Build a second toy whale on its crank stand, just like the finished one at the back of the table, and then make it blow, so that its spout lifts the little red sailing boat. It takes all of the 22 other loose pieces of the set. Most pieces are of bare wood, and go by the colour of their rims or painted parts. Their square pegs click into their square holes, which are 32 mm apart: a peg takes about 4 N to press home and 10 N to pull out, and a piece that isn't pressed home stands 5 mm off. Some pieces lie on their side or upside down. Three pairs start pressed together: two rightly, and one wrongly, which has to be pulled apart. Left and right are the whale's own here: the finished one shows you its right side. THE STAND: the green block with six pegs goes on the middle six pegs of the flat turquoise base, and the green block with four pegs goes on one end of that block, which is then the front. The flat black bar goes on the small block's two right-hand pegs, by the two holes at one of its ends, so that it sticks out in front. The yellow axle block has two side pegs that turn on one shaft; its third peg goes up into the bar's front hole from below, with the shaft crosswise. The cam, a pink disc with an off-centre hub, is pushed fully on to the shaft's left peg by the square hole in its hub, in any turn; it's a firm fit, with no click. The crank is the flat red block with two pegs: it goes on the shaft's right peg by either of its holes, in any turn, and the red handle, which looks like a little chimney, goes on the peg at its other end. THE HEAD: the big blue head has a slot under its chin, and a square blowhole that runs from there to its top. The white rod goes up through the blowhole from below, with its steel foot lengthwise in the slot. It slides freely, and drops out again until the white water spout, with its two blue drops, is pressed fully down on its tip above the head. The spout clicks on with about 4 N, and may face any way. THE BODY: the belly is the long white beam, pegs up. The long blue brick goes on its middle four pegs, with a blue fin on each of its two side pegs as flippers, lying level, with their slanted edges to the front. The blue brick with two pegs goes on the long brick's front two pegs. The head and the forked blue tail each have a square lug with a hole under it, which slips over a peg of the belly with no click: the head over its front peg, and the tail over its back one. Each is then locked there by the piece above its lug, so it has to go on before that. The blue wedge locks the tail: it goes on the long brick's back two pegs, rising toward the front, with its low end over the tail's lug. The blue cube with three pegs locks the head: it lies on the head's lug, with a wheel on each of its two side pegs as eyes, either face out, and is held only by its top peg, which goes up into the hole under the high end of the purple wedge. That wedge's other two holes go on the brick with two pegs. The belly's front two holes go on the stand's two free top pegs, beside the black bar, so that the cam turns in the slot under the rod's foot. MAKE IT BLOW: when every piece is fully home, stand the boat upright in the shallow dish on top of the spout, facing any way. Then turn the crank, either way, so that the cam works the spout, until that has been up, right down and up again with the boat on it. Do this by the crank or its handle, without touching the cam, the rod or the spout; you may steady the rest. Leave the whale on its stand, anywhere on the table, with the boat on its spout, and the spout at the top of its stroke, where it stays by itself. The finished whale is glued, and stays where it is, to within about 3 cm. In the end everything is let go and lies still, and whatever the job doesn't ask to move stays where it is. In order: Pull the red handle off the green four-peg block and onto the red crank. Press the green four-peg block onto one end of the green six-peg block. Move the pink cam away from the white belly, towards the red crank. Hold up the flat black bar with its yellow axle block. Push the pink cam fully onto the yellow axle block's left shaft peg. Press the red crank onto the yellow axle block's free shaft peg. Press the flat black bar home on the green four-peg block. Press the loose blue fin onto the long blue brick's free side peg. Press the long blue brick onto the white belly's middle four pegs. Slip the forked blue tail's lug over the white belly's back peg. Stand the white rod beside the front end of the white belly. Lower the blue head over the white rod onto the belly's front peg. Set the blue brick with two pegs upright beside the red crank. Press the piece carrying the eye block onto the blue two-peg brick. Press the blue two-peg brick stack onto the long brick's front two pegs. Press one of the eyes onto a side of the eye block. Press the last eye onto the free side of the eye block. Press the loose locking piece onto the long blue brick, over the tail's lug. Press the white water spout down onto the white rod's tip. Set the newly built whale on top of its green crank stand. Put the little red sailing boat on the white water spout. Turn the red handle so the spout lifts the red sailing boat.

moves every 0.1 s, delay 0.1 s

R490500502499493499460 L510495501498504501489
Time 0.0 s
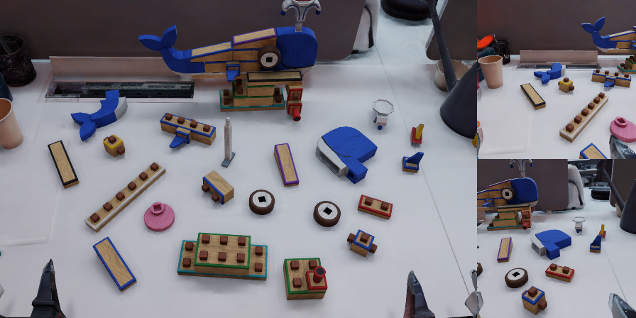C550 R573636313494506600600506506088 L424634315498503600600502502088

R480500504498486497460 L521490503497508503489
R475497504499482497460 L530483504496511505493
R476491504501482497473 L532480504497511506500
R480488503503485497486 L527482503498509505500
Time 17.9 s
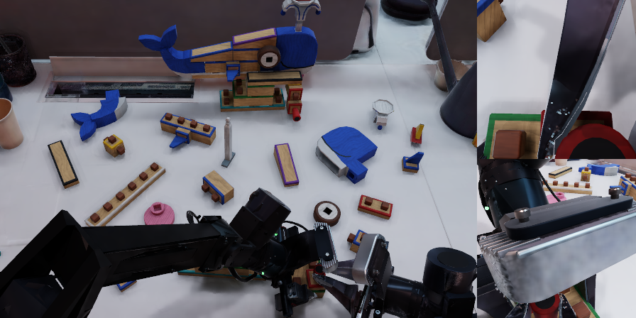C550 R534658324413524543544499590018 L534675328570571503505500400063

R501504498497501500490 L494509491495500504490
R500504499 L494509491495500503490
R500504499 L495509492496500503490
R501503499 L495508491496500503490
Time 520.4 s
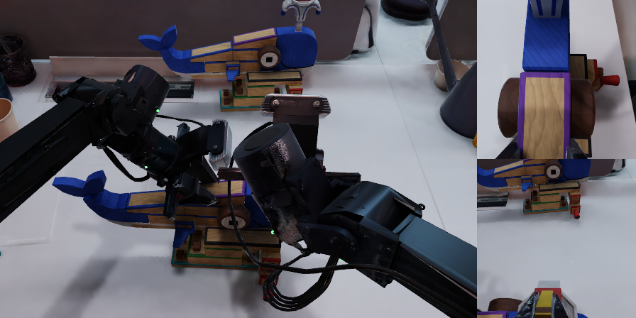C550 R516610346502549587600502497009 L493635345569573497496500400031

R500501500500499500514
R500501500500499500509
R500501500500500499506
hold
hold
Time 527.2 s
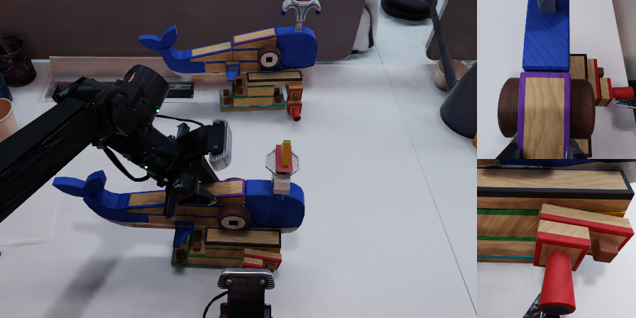C550 R505664319502546589600499498000 L493635345569573497496500400031

R511473502503502501500
R515476502503502501500
R519480502503502500500
R521485502502502499500
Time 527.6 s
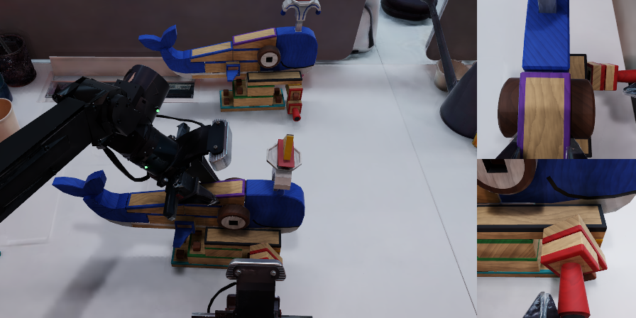C550 R508656319501545590600503498000 L493635345569573497496500400031

R517490501501502498500
R512494501
R510496500
R510496500
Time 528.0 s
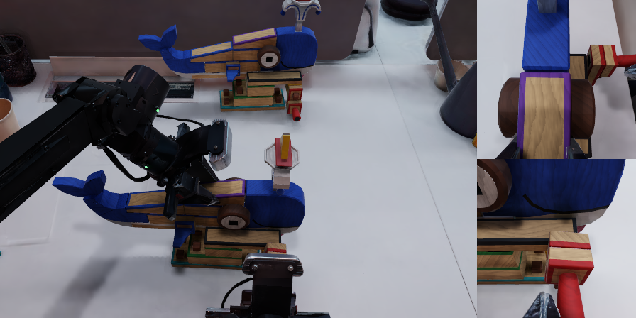C550 R513653319502544590600502497000 L493635345569573497496500400031

R508496500
R504497501
R502498501
hold
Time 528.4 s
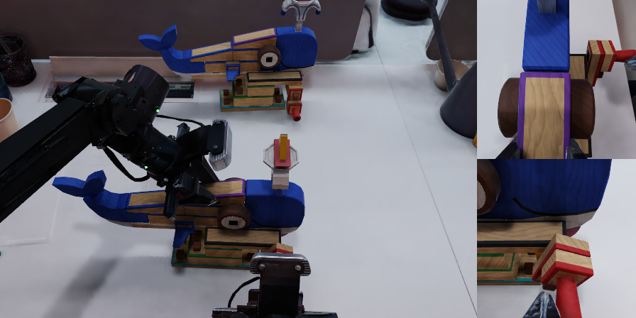C550 R514653319503544590600501496000 L493635345569573497496500400031

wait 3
R500499501
R498499501
R506500501
R514501500
R517505499
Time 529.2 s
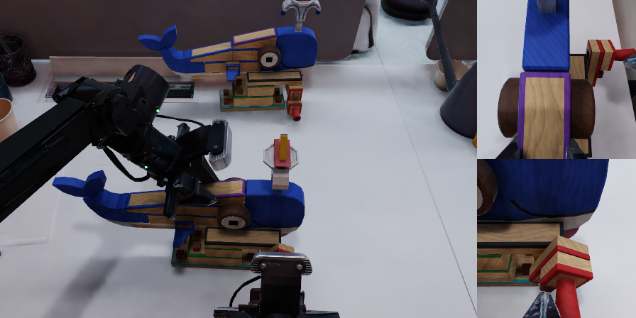C550 R517653320504544590600500496000 L493635345569573497496500400031

R514509500
R510513500
R508514500
R504514500
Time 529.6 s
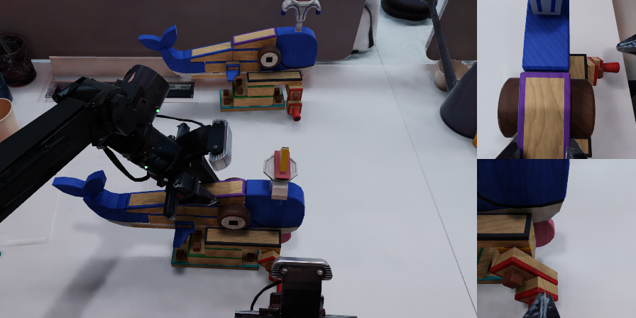C550 R524657319505544590600499495000 L493635345569573497496500400031

R502515500
R499516500
R497517500
R493518500
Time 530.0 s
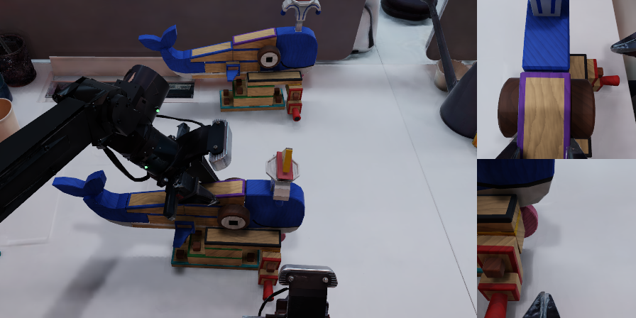C550 R525663319505544590600500495000 L493635345569573497496500400031

R490519500
R487517500
R485515500
R483512501
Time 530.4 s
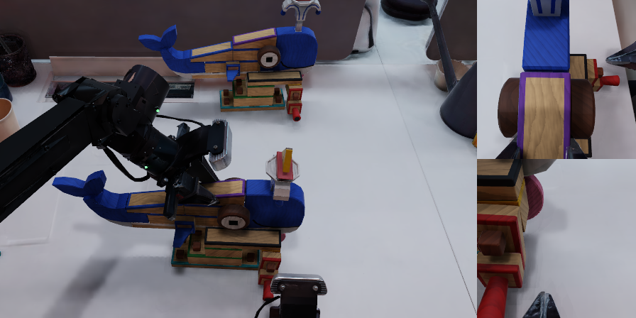C550 R522670319504544589600499496000 L493635345569573497496500400031

R483510501
R483507501
R483505501
R482500501
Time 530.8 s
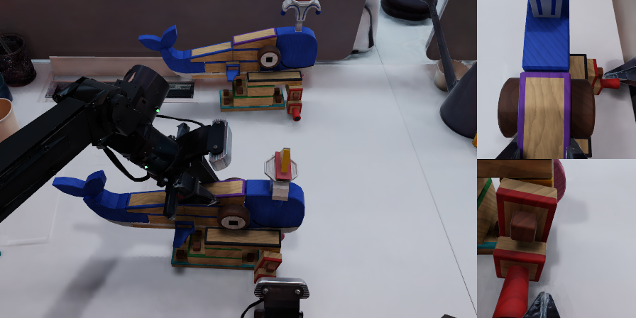C550 R516673320504544590600500496000 L493635345569573497496500400031

R481497500
R479492500
R480489499
R482487499
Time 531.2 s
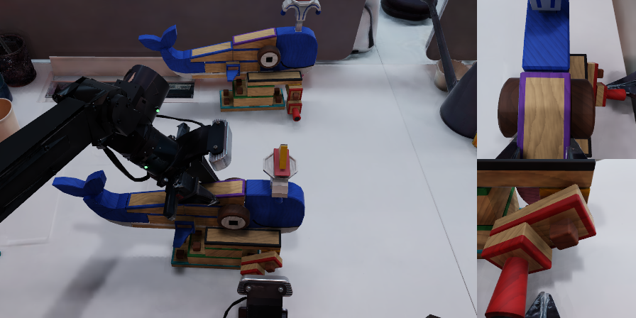C550 R510670320504544590600499496000 L493635345569573497496500400031

R485485500
R488483501
R490481501
R495479501
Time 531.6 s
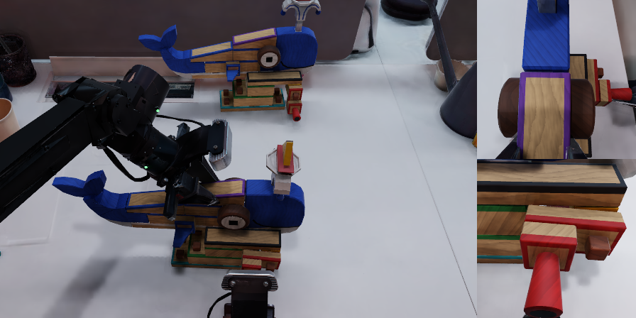C550 R505666320504545589600498497000 L493635345569573497496500400031

R499478501
R505476501
R510476501
R514478501
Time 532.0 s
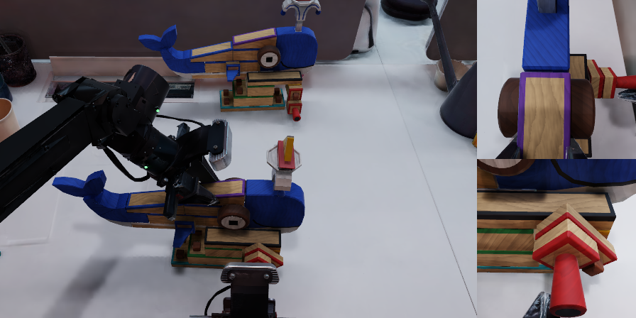C550 R506658320502544590600501497000 L493635345569573497496500400031

R517484500
R512493500
R505498500
R494508500
